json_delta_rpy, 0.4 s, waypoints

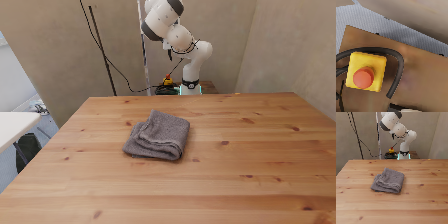R -239 -86 232, 14 5 -99, -31 95 0, 80. Camera 1018 -166 587, -82 -1 -57, 2 100 -4

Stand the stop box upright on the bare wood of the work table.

{"arm": {"position": {"x": 16.7, "y": -65.5, "z": -65.5}, "rotation": {"roll": 0.9, "pitch": -2.4, "yaw": 0.5}}}
